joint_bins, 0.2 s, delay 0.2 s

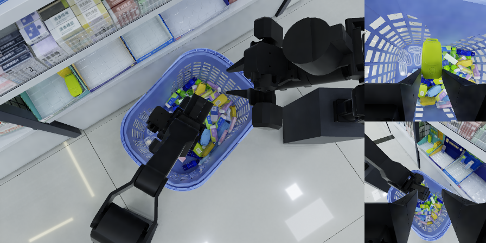R joints 1 73 71 -42 2 1, 201 -76 552, 42 58 -70, 82 -57 2, 39. L joints -5 127 70 -25 -18 -83, 236 53 223, 34 3 -94, 37 -92 11, 31. Camera 121 85 1058, 13 -8 -99, -53 -85 0

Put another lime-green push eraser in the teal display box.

133 146 123 136 137 138 117 146 103 112 138 121 163 78
